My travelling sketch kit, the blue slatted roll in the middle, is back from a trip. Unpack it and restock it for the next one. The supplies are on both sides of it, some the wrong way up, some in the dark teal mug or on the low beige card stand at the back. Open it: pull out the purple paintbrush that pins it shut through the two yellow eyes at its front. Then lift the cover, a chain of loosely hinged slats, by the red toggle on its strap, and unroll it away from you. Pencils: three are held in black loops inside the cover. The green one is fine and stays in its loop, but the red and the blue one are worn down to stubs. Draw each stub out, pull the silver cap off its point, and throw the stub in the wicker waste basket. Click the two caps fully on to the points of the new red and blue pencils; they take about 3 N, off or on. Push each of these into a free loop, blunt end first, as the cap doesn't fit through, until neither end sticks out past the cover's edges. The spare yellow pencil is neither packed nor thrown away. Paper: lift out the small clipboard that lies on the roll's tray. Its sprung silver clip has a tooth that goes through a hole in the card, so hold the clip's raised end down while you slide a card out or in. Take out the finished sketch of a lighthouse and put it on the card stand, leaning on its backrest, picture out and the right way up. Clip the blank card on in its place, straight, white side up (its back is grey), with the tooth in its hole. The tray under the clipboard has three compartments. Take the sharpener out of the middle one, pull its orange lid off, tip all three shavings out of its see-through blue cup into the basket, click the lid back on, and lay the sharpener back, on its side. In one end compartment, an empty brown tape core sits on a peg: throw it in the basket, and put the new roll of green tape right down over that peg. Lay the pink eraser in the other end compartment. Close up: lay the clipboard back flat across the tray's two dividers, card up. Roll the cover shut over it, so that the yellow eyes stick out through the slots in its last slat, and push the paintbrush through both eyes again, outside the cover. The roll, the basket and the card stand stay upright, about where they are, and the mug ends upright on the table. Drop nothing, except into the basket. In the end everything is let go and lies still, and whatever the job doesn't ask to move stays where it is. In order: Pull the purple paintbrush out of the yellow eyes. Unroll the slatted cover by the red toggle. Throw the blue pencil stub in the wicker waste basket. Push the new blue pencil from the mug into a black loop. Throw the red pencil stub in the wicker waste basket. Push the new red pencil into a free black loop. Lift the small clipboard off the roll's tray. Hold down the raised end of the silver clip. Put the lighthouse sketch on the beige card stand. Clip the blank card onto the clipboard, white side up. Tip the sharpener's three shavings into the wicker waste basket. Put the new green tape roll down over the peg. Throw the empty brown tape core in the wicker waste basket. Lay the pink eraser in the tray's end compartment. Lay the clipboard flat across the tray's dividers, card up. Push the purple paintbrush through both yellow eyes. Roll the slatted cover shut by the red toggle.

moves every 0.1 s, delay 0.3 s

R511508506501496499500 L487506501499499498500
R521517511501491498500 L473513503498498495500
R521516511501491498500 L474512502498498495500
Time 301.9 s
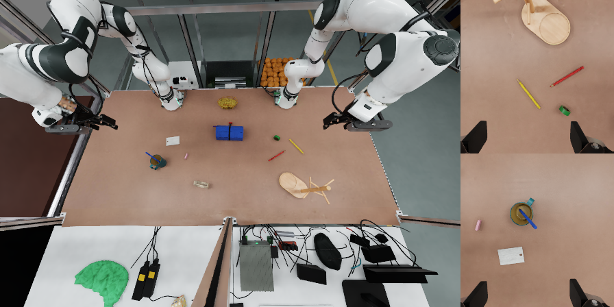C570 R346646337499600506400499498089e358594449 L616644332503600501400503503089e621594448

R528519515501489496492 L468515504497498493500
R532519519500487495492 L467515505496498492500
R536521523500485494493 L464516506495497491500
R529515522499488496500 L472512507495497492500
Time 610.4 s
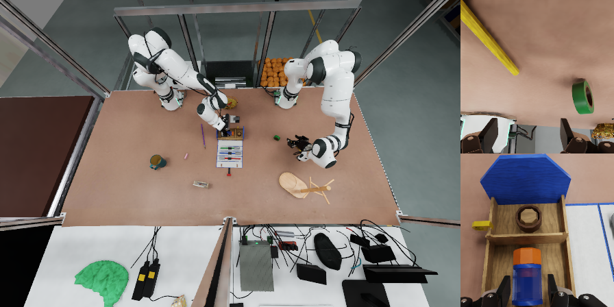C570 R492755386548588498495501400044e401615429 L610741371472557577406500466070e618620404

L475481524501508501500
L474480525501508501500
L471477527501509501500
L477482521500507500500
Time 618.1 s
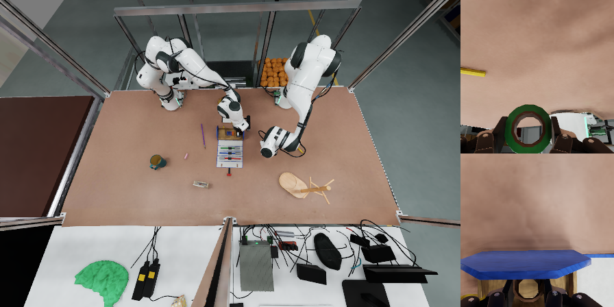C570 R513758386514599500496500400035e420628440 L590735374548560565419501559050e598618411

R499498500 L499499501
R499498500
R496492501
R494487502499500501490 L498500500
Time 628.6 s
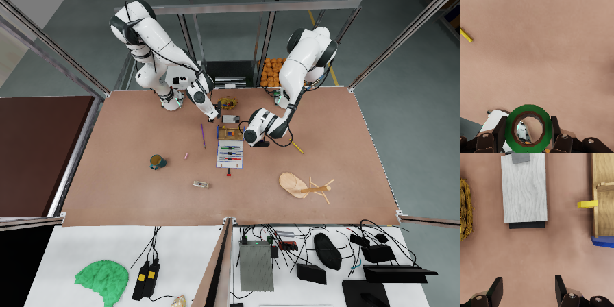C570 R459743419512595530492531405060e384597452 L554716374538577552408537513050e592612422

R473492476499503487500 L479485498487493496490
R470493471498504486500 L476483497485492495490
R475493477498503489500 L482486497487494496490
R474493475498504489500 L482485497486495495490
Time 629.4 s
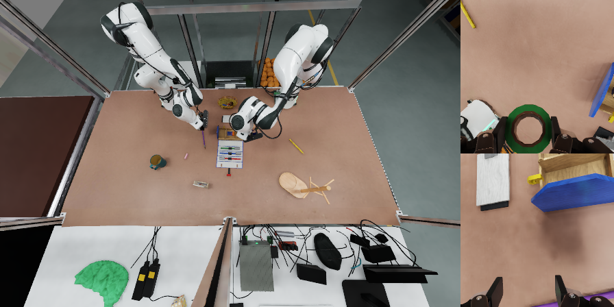C570 R443744401531590530492534406060e377597448 L537708376538583541412546488050e588610427

R476494476499503488500 L486483494486495492490
R473496472499504487500 L482481495484494491490
R479497478499503489500 L485484494487496492490
R478499474498504489500 L483486494486497492490
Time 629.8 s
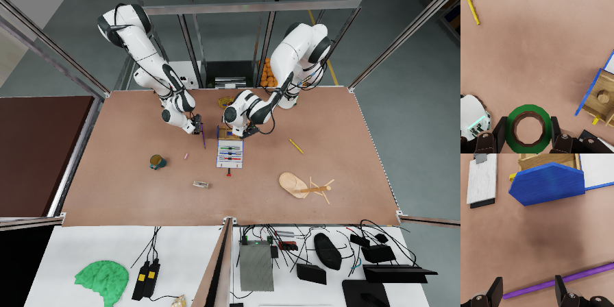C570 R435743393541587528492534406060e375597446 L531704376540585534416549476050e586610429

R478502470496504490500 L482489493486496492490
R475503465494505489500 L480489493484494491490
R481503471495504492500 L485492492487496492490
R480503468493505492505 L485493492487496492490
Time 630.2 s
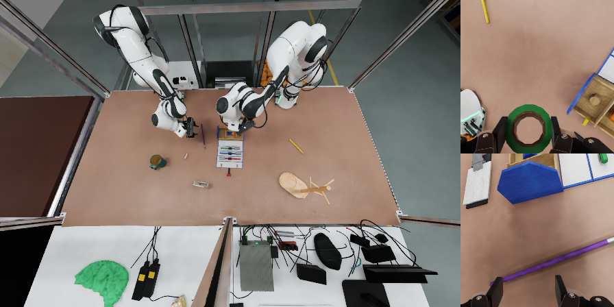C570 R427742386550583526491534406060e372597444 L525700378544586526421551466050e583611431

R479503465491506492505 L486495491486495492490
R476503460489507491505 L484495491484493491490
R480504467491505494500 L488496490487495493490
R477504465490506494500 L489499491487495493490
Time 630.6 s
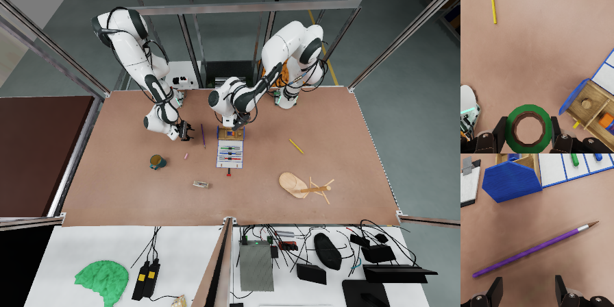C570 R420743378557580518489530405065e371597441 L519698379548585520427551456050e579613432

R476504463489506493500 L490502490486494493490
R473504458487507492500 L490503490484493492490
R477504466490506494500 L492502490487495494490
R476504465490506494500 L493505491487493495490
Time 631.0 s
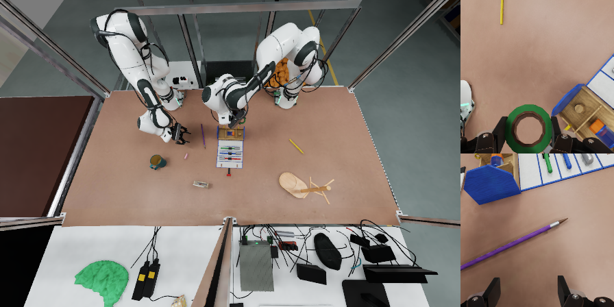C570 R413743369563578508484522404066e370598438 L515698380552584514433550445050e575616433

R475504463489507494500 L494509491487491497490
R472504458488507493500 L495512491486489497490
R477504466490506494500 L496510489488492498490
R474505464490506494500 L496516490487492499490
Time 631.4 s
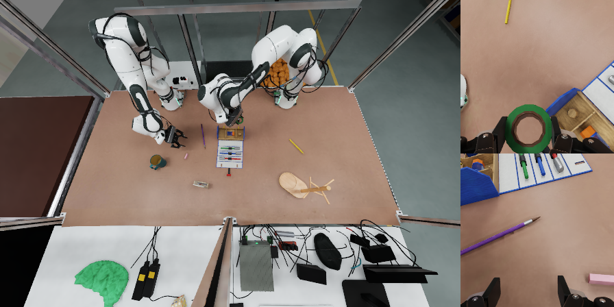C570 R406744360567574496479514403066e369600435 L512700382555583511441548435050e572618433

R473505462489507494500 L497522490486491500490
R470505457487508494500 L498528492485489500490
R475504465489506495500 L502523493488492500490
R483504476493503497500 L505530495487491500490
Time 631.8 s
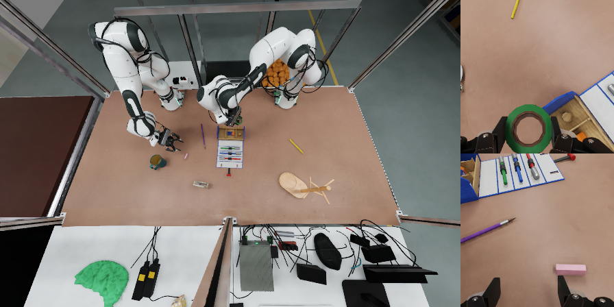C570 R399744352571569486473508404066e368602430 L510704382555583509449542425050e570619434

R491503485495502499500 L507536496486489500490
R497502489496501500500 L508536497486489500490
R499500492496501500500 L510540499486488499490
R499500493496501500500 L510543500485487500490
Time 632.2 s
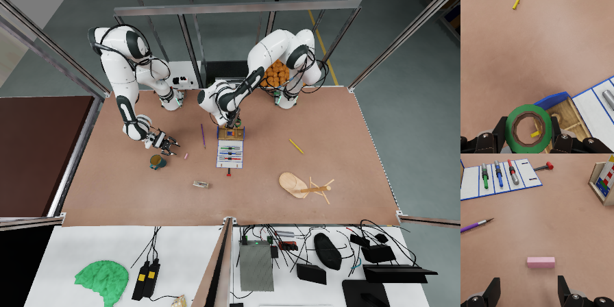C570 R393745345573565478469503405066e367604426 L509712382554584507459534415050e569620434

R499501495 L509539499486489500490
R498502497 L509541499485488500490
R499502498 L509539499485488500490e500500499
R499502499 L508537499486489500490e499501499
